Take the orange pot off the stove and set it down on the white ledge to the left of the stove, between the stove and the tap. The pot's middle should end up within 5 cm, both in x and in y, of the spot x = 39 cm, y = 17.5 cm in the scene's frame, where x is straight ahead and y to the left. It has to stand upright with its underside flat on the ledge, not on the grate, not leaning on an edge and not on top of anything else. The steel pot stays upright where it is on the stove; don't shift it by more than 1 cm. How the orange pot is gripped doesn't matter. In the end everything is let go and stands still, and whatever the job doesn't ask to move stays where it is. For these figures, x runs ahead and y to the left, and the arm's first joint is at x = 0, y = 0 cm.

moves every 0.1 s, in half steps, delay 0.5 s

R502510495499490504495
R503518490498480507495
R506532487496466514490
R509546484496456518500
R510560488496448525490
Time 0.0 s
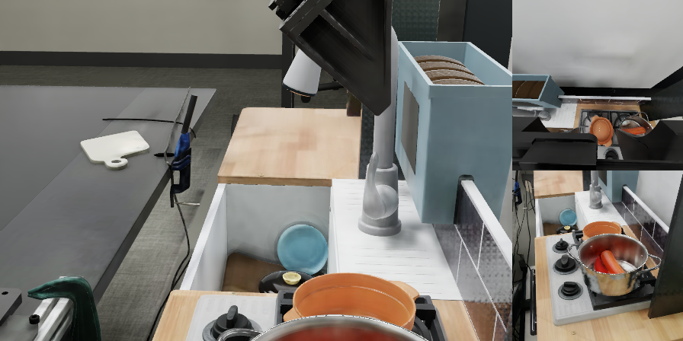C520 R521525364573568496493502400073

R504572492496442531495
R498574494497438533490
R494572496496438531500
R490572495496438531491
R488572496499438532500
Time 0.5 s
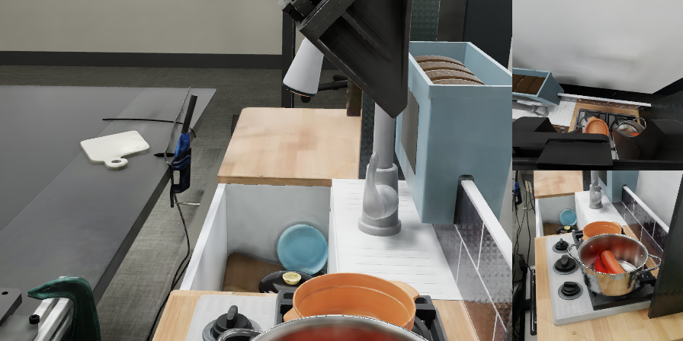C520 R523526361573569503505499400060

R487572494499438532490
R485574493499440532500
R481574494499440532490
R480568497501444532500
R478556499503456527500
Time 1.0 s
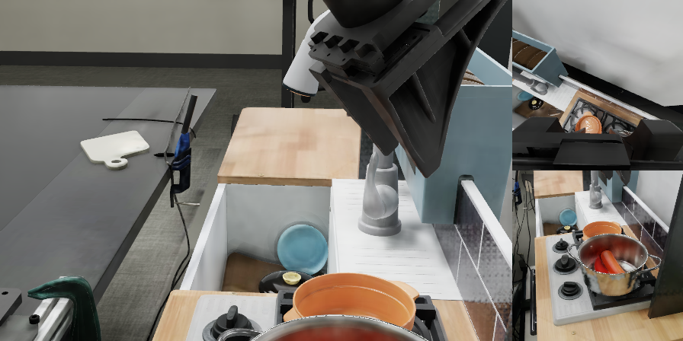C520 R527536356557579522540497408041

R475550501504464524500
R475546501504468522500
R479544501504472522500
R481542500506476521500
R481540500505482520500
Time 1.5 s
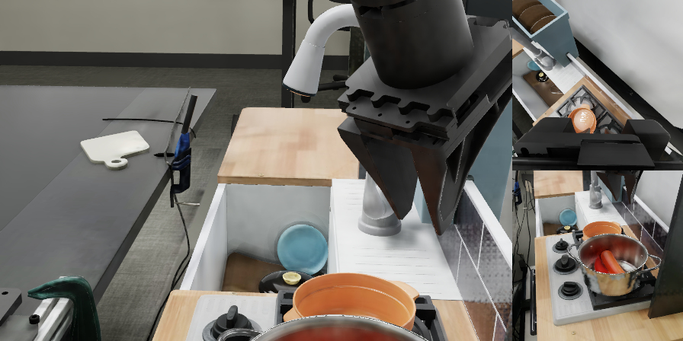C520 R528545353537587534567501426029

R481540500505484520500
R483540500504486518500
R485538499506488517500
R483536500506490517500
R483530500505494515500
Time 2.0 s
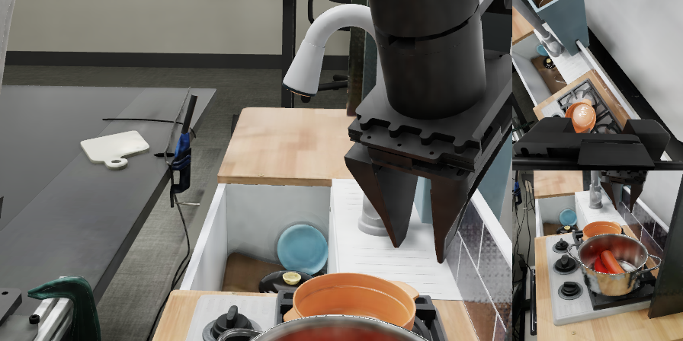C520 R528548352527589537577503436029

R484526502505496515500
R484524502505498513500
R484524502505498513500
R484526502505498513500
R485524501505498513500
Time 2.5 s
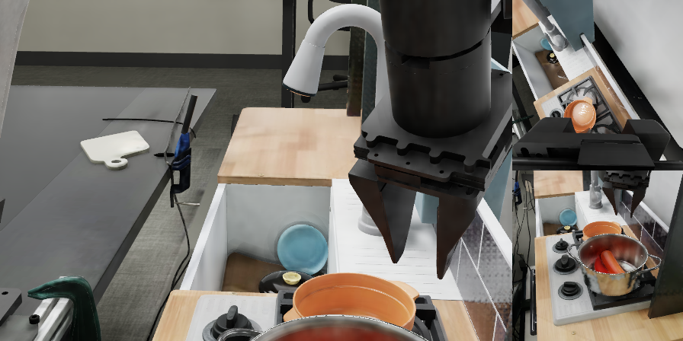C520 R528551352522589539581505441029

R488516502503500509500
R492506503
hold
hold
hold
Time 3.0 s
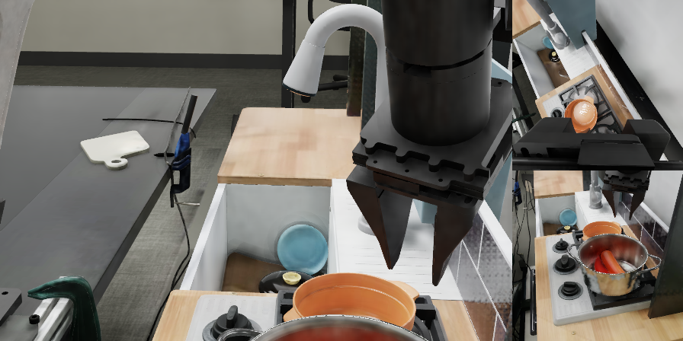C520 R527552352519590540581508442029

hold
R508518510
R513538519
R515564524
R516578526
R519568525
R523556517
R521552512500502494500
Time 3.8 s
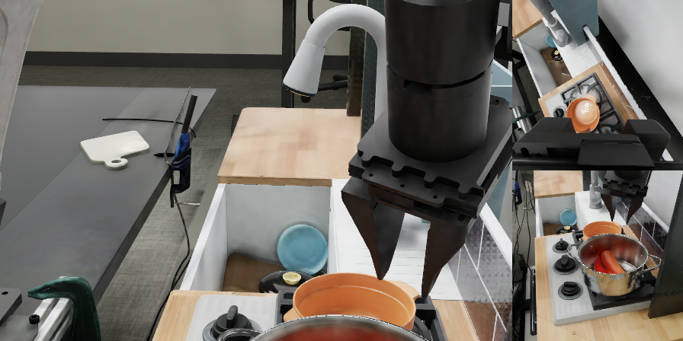C520 R525555352516590541581511442029

R516542509
R512532509
R512522509
R508520510
R506520511
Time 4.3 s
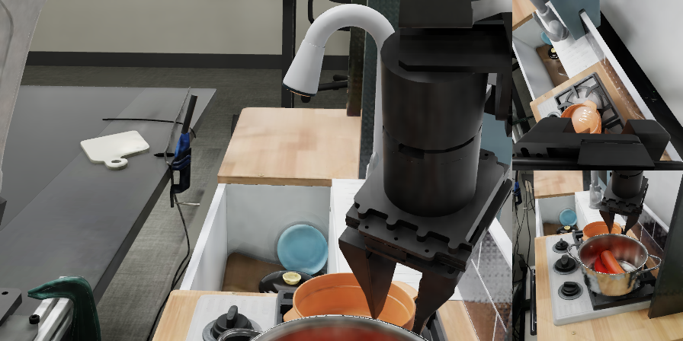C520 R526564355515590541581512443029

R502520512
R501516510501500502471
R503510508501500502471
R503504503500500500484
hold
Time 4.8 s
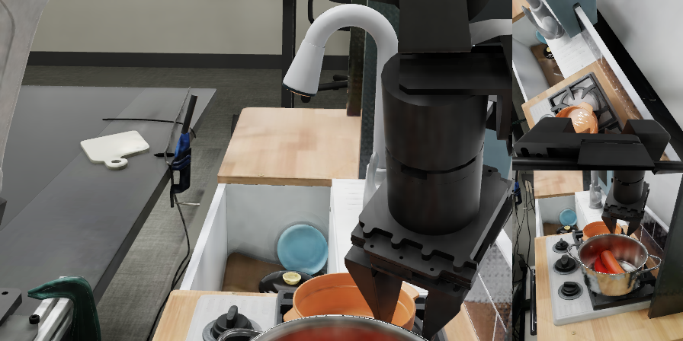C520 R527567355517590540581510442029

hold
hold
R500494500
R500486500
R501476504
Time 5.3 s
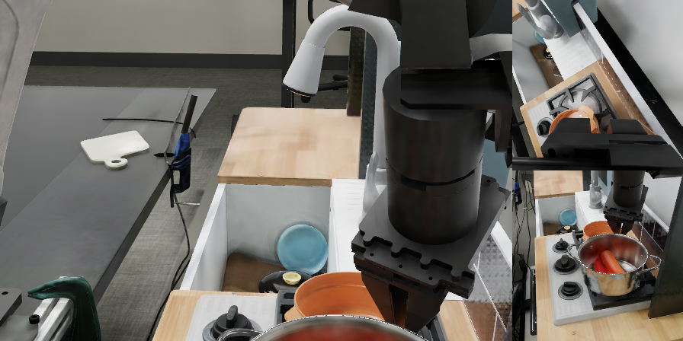C520 R527569356517590541581511442003

R502466506
R503460508
R503454508
R498462505
R494468502
R492472501
R494472500
R496472499
R497472499
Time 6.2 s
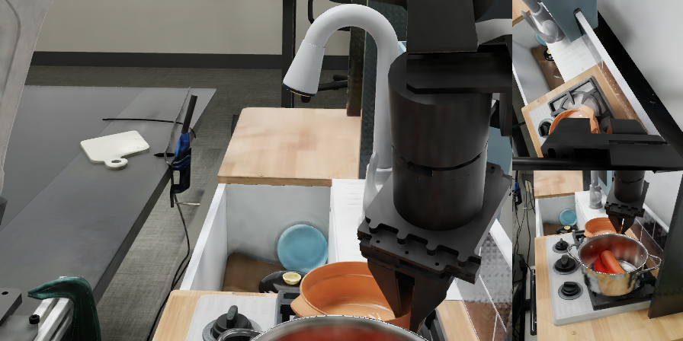C520 R528567357517590541581511443003

R497476499
R497482499
R497486499
R499488498
R503488497
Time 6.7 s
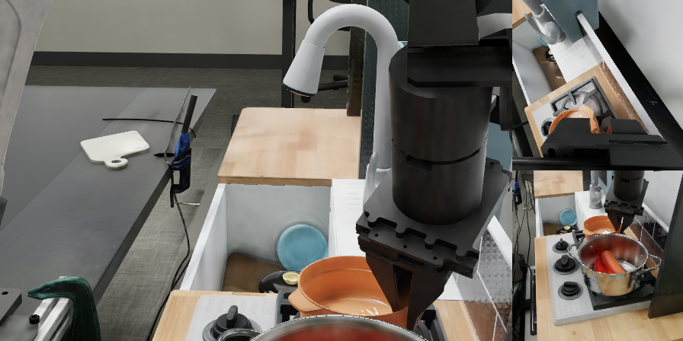C520 R528566358516590541581512443003

R503490497
R504490499
R504492499
R503494497
hold
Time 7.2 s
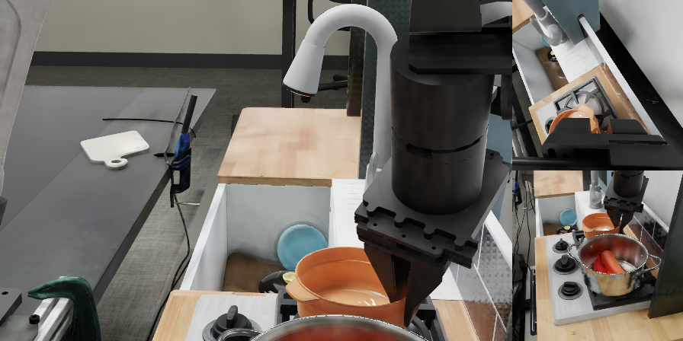C520 R527565358515590541581513442003

hold
hold
hold
R502502506500510500496
R503500514500520500496
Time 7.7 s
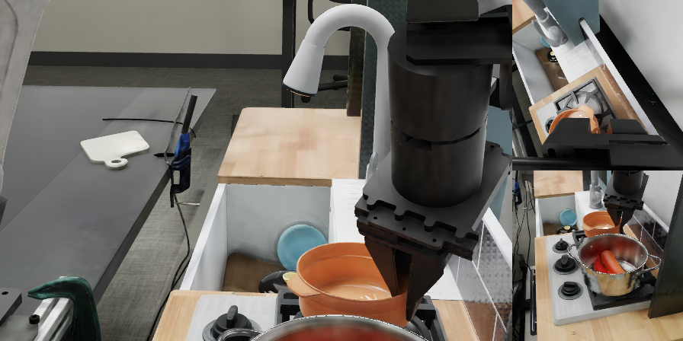C520 R528563358516590541581512442003

R505500526499532498497
R504506535498540501496
R500514542499548503496
R504520541499554503497
R503520539499558503496
R506518536499560503496
R507516538498562501496
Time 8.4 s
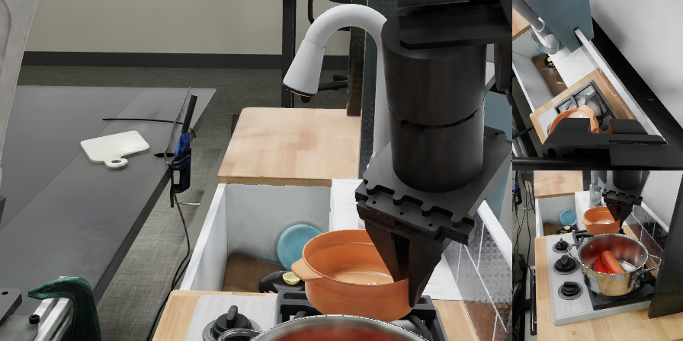C520 R528561361522589539574511433003

R507516538498562501496
R503516539498564501496
R503516539498564501497
R501518540498564501496
R500518540498564501496
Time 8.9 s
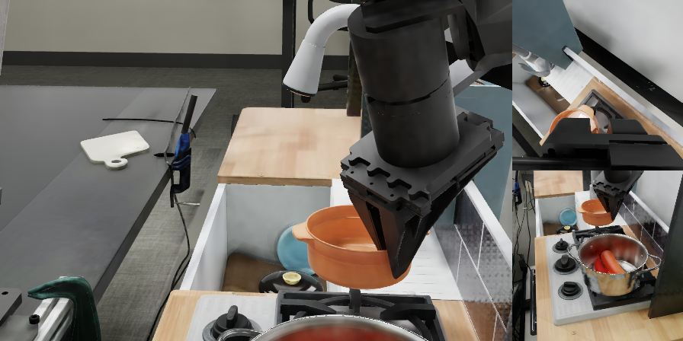C520 R528561370531590531553511416003

R500524540498564501497
R498528541498564501497
R503548537498554501497
R504564530498542501497
R507568521498530501497
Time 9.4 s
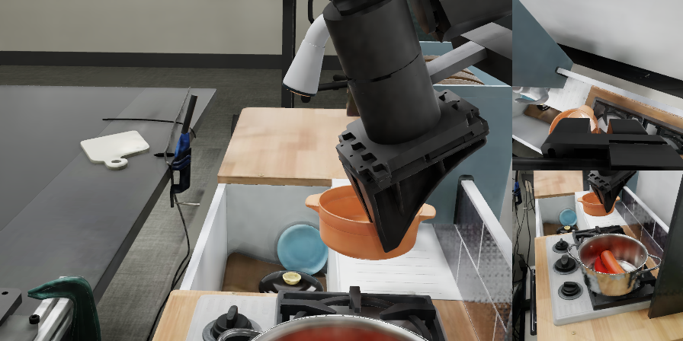C520 R528560379539590518521510403003

R508574510497520503497
R508578506498514505497
R505582502496508508497
R498580501494504508497
R496574501494502508497
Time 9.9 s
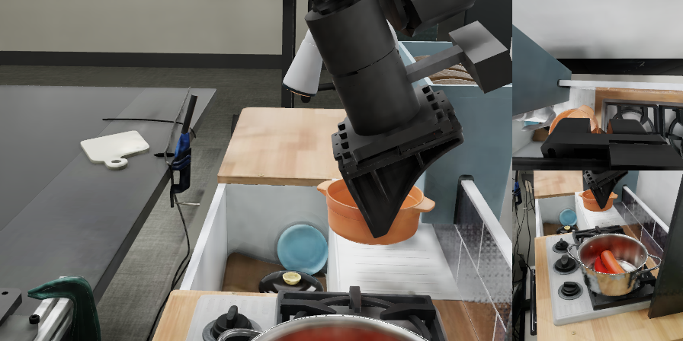C520 R528563389544590506493510401003

R494564502496502508497
R496564501496502508497
R494566502494502508496
R492570503495502510497
R495568504494500508496
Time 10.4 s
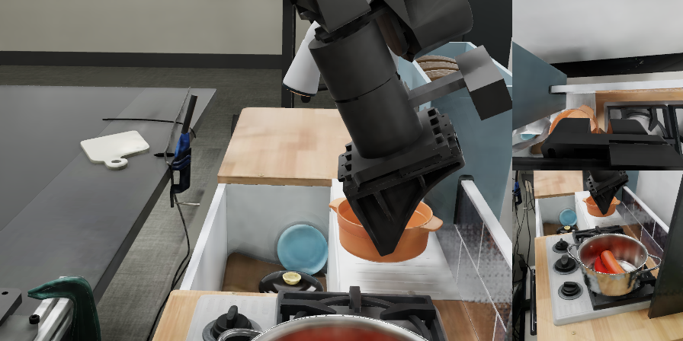C520 R530568391545589503487511401003

R495560504496500508497
R496554501496500506497
R496550501498500505497
R496550501498500505497
R496548501498500505497
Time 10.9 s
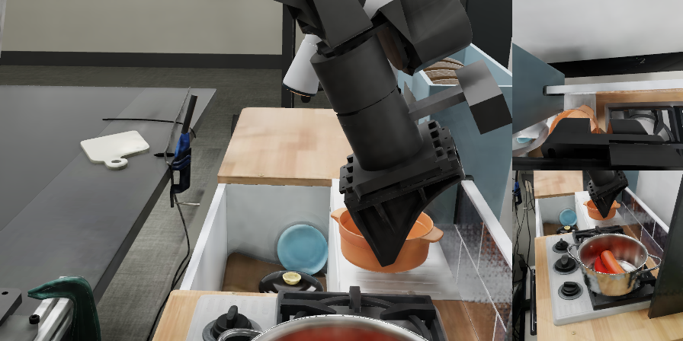C520 R531571391545589503486510401003

R496548501498500505497
R496540501498500505497
R493526498
R495510498
R492508496
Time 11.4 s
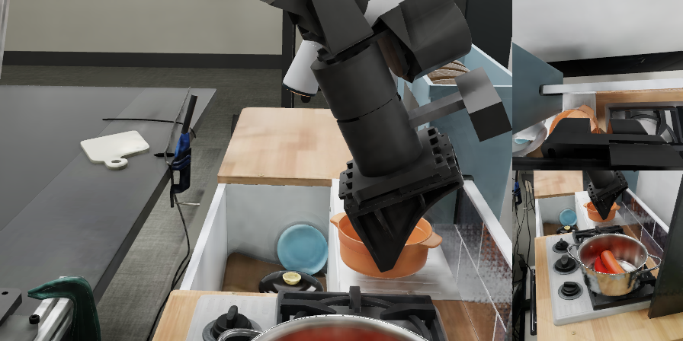C520 R531573391545589502486510401003

R492508496
R490508497
R490508497
R492508496
R492508496
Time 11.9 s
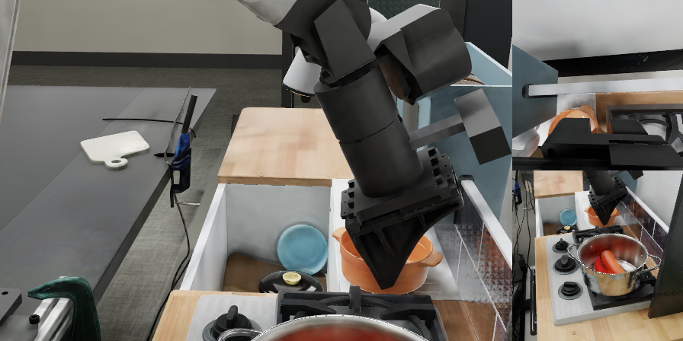C520 R531577392544590502486509401003

R492506496
R492506496
R492506496
R492506496498500505528
R492506496498500505528
R493506498499500504523
R498490501
R501488496
R501490496
R499490498
R497466499
R496444499
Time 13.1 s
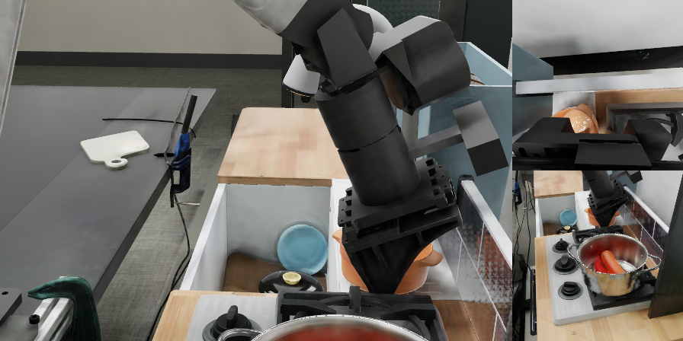C520 R530580392542591502486508401031

R492406496
R494368496
R489344493500500489540
R482338492503500484540
R470362487502500487530
R463386486501498491508
R479424488502498493500
R495448493503498490500
